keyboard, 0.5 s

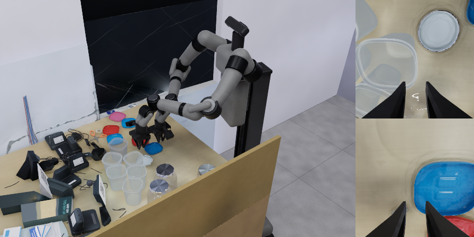R -95 1255 1626, 0 100 0, -83 0 -55, 23. L -181 1154 1442, -6 100 -4, 77 7 63, 23. Camera 1302, 0 56 83, 100 0 0

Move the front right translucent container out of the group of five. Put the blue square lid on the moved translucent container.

R> f27 q1 x18 L> a2 f31 s1 x1
